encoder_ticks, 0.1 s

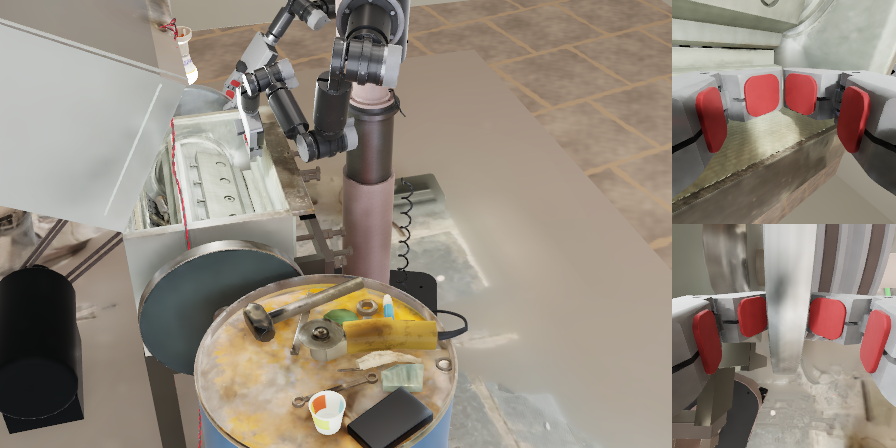R joints -93 75 -146 120 -15 -77 -143, 480 -250 19, 55 20 -81, 34 -94 0, 14. L joints -97 -104 147 -99 -9 78 -82, 360 -32 28, 15 -58 -80, 32 -74 59, 0. Torso joints 206. Base. Head 24 60. Camera -92 2079 1378, 7 -79 -61, -100 -9 0
995,2899,390,3408,1877,1172,419,14,948,870,3723,926,1943,2940,1115,0,206,0,0,2048,2320,2730

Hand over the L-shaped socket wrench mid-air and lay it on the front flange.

978,2894,390,3408,1865,1184,422,13,948,870,3723,926,1943,2940,1115,0,206,0,0,2048,2320,2730
